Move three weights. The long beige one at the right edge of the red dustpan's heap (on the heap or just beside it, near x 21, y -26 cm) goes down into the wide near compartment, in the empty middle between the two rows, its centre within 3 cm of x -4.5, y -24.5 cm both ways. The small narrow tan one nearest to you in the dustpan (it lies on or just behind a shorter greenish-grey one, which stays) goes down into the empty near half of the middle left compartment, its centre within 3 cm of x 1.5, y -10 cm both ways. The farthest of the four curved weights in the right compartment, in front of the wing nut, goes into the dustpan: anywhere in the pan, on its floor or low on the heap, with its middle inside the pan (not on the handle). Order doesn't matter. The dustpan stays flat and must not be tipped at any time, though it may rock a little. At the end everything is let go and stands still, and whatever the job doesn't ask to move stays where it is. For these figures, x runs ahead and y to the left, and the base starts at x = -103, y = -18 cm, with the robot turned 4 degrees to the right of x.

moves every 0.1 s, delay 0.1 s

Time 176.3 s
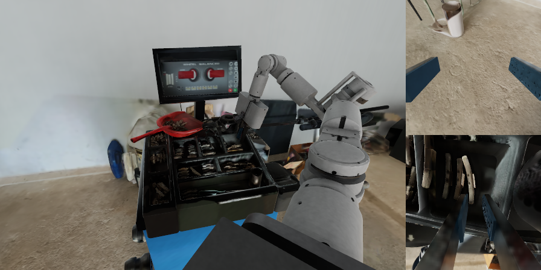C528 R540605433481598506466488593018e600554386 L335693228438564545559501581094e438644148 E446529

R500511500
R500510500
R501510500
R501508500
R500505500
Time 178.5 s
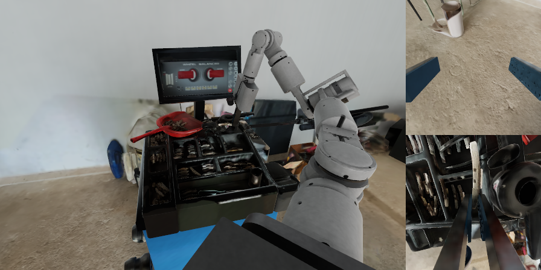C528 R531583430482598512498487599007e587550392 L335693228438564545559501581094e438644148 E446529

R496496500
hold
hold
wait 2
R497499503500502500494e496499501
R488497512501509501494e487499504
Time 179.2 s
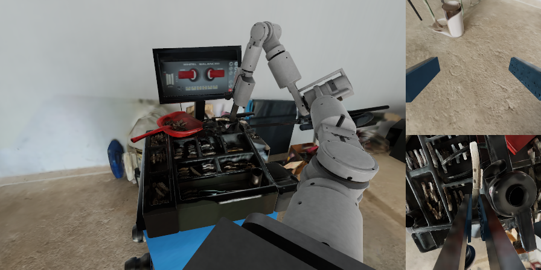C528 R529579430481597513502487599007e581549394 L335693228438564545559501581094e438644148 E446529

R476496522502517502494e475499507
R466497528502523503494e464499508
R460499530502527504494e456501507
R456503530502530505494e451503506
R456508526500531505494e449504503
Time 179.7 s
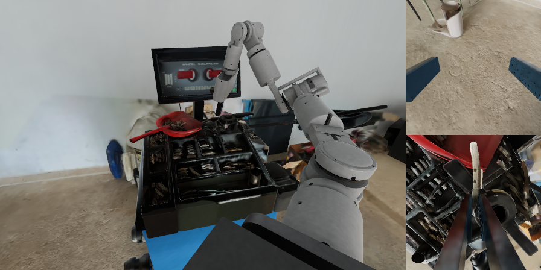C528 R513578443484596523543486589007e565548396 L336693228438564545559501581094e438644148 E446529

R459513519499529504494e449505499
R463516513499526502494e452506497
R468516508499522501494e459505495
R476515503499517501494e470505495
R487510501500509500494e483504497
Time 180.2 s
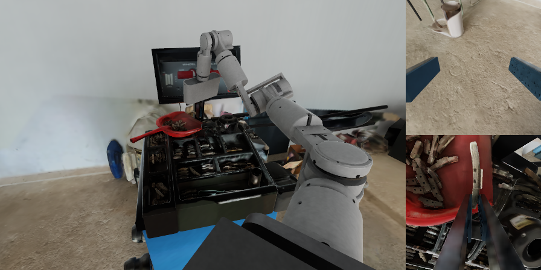C528 R493586451492596528583491555007e541551395 L336693228438564545559501581094e438644148 E446529

R495503500e493502499
hold
hold
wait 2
R499505500
R499509500
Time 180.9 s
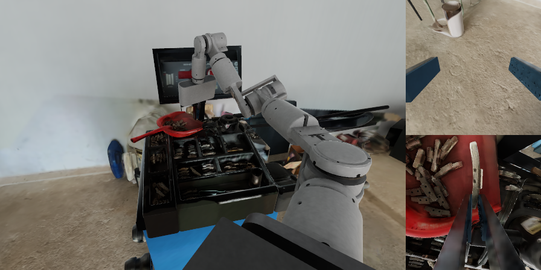C528 R492588451494596528584490553007e538552395 L336693228438564545559501581094e438644148 E446529

R500511500
R500510500499501501494
R500510500
R500510500
R500511500
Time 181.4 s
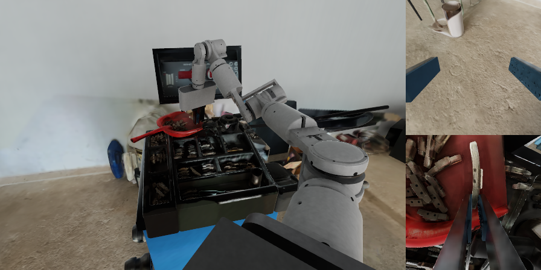C528 R492593451493596527585491552007e539556395 L336693228438564545559501581094e438644148 E446529

R500511500
R500508500
R501505500
R501503500
hold
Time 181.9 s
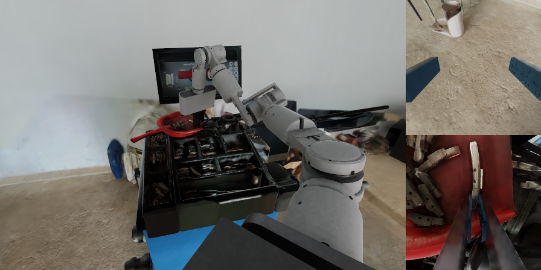C528 R492597451493596527585491552007e540559396 L336693228438564545559501581094e438644148 E446529

R500500500500500500515
R499500500500500500515
R500500500500500500509
hold
hold
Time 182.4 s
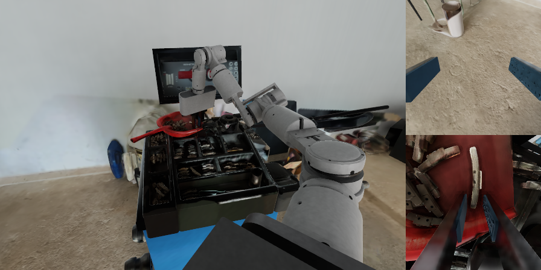C528 R492597452493596527585491552021e540559396 L336693228438564545559501581094e438644148 E446529

hold
R500489500
R500478500
R495484496500500500540
R492493491499500501540
R491497489498499501532
R492497490498500501519
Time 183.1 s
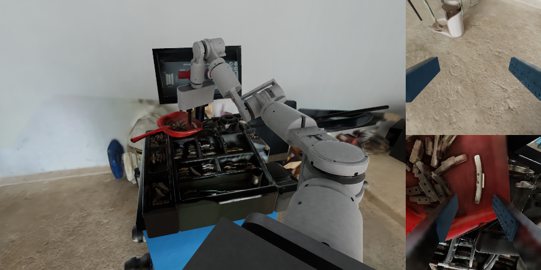C528 R490591449493596526585492552052e537555395 L336693228438564545559501581094e438644148 E446529

R493498491498500501505
R493498491
R494498492
R495498493499500501500
R495498494
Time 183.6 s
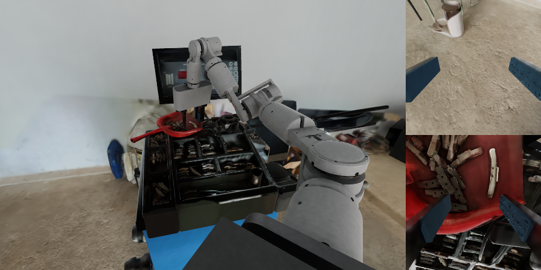C528 R486591444492597524585494553064e535555394 L336693228438564545559501581094e438644148 E446529

R490491487496499502500
R484485480493499503500
R490490488496500502500
R497497497
hold
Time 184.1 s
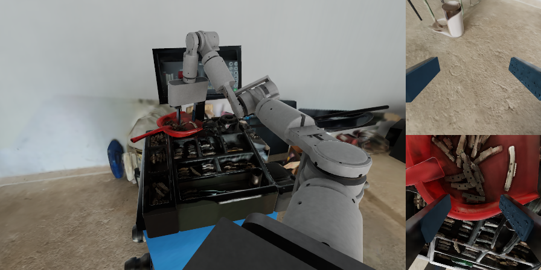C528 R481586438488598518584501554064e531550392 L336693228438564545559501581094e438644148 E446529

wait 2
R500505500497502496500
R500510500494505493500
R500511499494505493500
R500510499494504494500
R499510500495503495500
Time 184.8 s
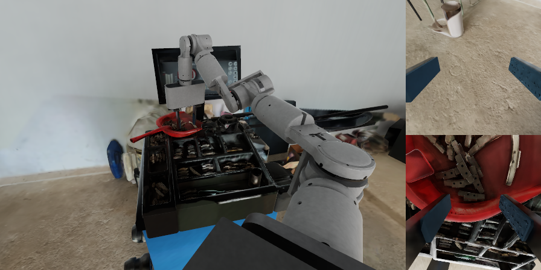C528 R482591438498600510588497548064e525544389 L336693228438564545559501581094e438644148 E446529

R498509500497502497500
R499509499e493488493
R499510500500501499500
R500512500
R501512500
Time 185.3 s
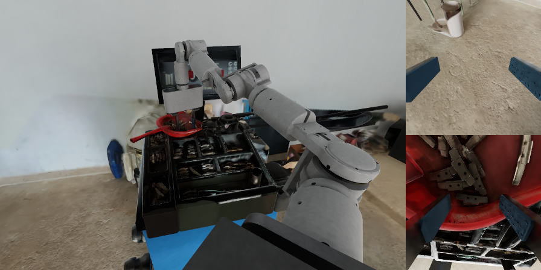C528 R481596438502600506589495545064e520537384 L336693228438564545559501581094e438644148 E446529

R500509500
R500506500
R500503500
R501502500
R500501500499500500466
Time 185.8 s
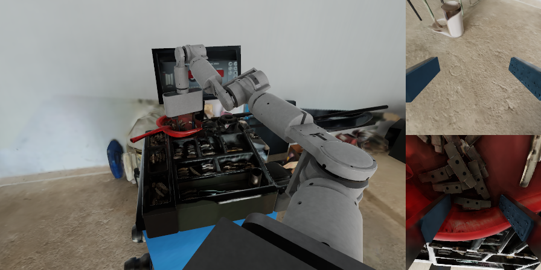C528 R481599438502600506589495545064e521542387 L336693228438564545559501581094e438644148 E446529

R500501500500500500466
R499499500501500500477e499504501
R500500500500500500485
R501500500500500500485
R500500500500500500485
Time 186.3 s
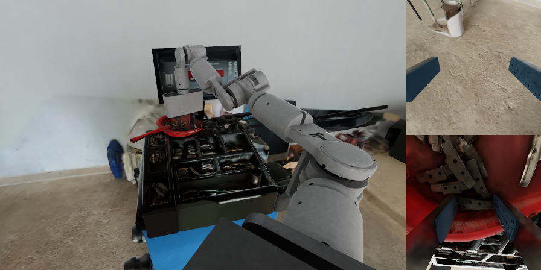C528 R481599438502600506589495545046e521540386 L336693228438564545559501581094e438644148 E446529

R500480500
R500459500
R496458493501493500490
R491460487501486500490 L500497501
R490465486502485500490
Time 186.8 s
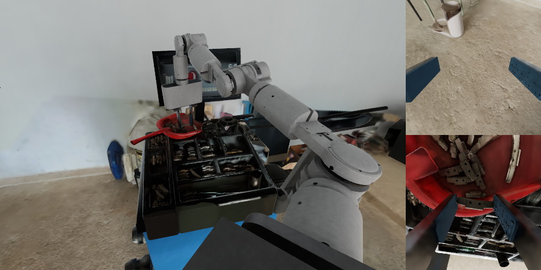C527 R485587441502600506587495549046e522528385 L334694237439564547561501579094e435643154 E446529

R490466486502485500490 L500502500
R495480492501492500490 L500502500
R499494498
hold
hold
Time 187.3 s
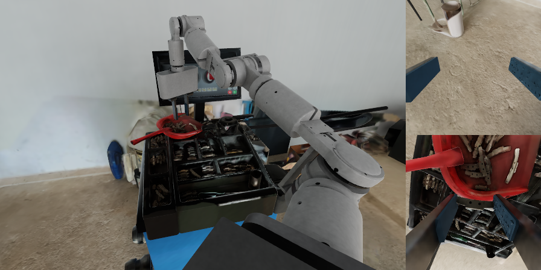C527 R482575437500600509578494563046e520522381 L334694237439564547561501579094e435643154 E446529

hold
hold
hold
hold
R498500501e499501501
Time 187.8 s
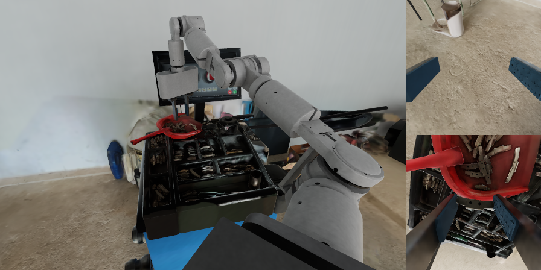C527 R482576437501600509578494562046e520523382 L334694237439564547561501579094e435643154 E446529

R493500503502501502490e498506503
R486499505503502504490e498513506
R480500504504501505490e498518507
R476503501505500505490e499523509
R472507495505498505490e500528510
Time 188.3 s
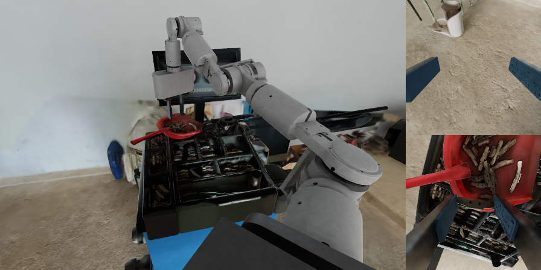C527 R473576438494599516579495561046e519531384 L334694237439564547561501579094e435643154 E446529

R471513487505494503490e500531510
R470519475504491502490e501532509
R476528464502489499490e503533509
R482534455500486497490e504531507
R491538452499486495490e505529506
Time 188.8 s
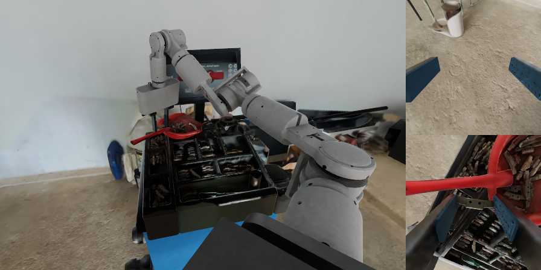C527 R460586426489597520570493572046e519546388 L334694237439564547561501579094e435643154 E446529

R500538452498487494490e505525505
R506534457497488494490e505521504
R507526467497491494490e503515502
R505515481498495497490e501508501
R502504494e502503501
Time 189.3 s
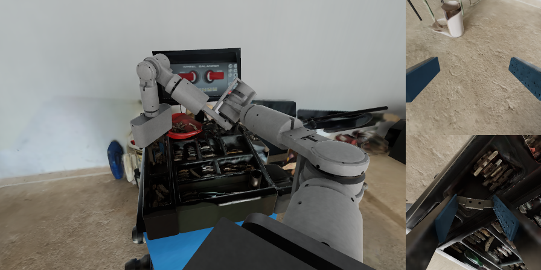C527 R460604404496599514552490585046e521557391 L334694237439564547561501579094e435643154 E446529

hold
R499498501
R499498502
R499498502
hold
R499504501
R498510501
R498512501
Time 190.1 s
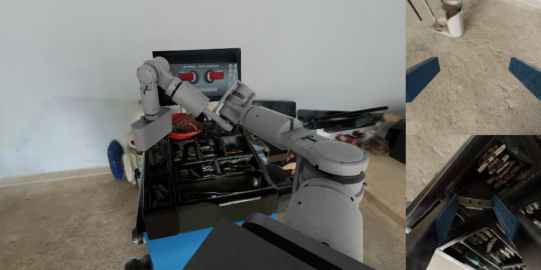C527 R460606402496599513551491585046e522559391 L334694237439564547561501579094e435643154 E446529

R498511501
R499511501
R499511501
R500511501
R500511501
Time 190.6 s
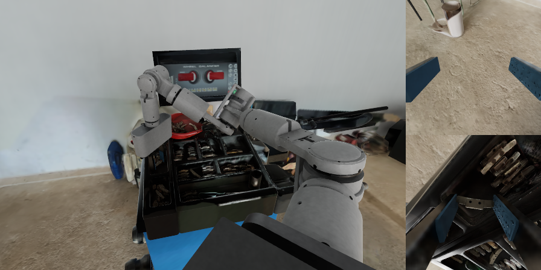C527 R460613403496599513551491585046e523563391 L334694237439564547561501579094e435643154 E446529

R500511500
R500511500
R500508501
R500505500
R500502500
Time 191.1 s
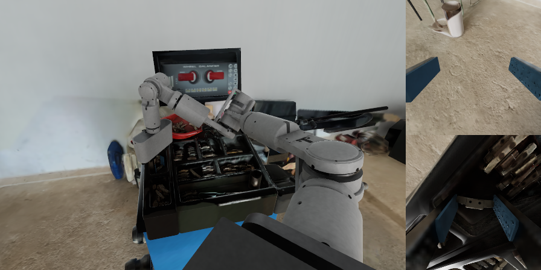C527 R460618403496599513551491585046e524566391 L334694237439564547561501579094e435643154 E446529

R500501501
R499500501500500500514
R500499500500500500506
hold
hold
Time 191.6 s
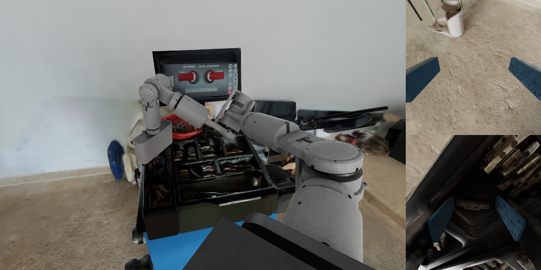C527 R460619403496599513551491585052e524566391 L334694237439564547561501579094e435643154 E446529

hold
hold
hold
R500482500
R500465500
R504461495
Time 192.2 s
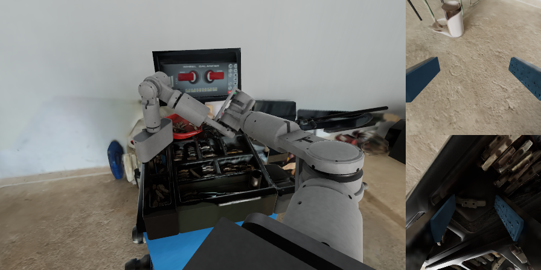C527 R460615403497599513551490585052e524564391 L334694237439564547561501579094e435643154 E446529

R510464489
R512465488
R512465488e504474501
R512465488e505471500
R512464489
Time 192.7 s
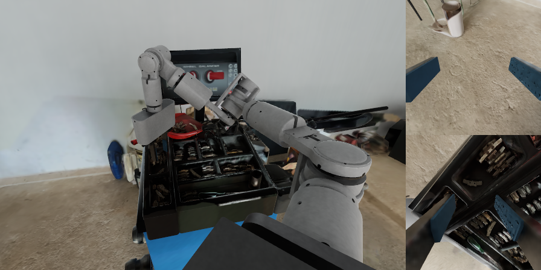C527 R466593397496599513551491585052e524552391 L334694237439564547561501579094e435643154 E446529

R506478494
R501495498
hold
hold
hold
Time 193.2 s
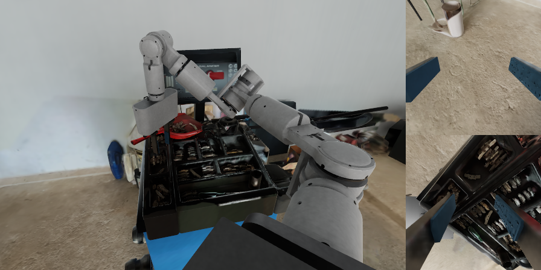C527 R467587395496599513551491585052e524547391 L334694237439564547561501579094e435643154 E446529

hold
hold
hold
hold
hold
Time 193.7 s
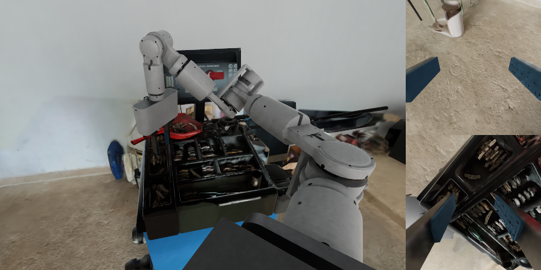C527 R467587395496599513551491585052e524547391 L334694237439564547561501579094e435643154 E446529

hold
hold
hold
hold
hold
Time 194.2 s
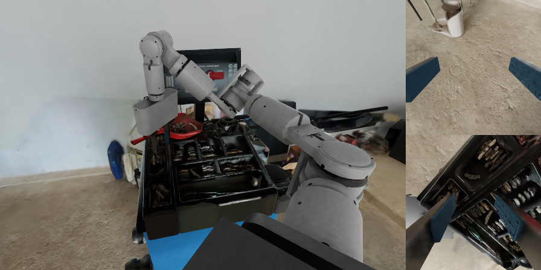C527 R467587395496599513551491585052e524547391 L334694237439564547561501579094e435643154 E446529

done
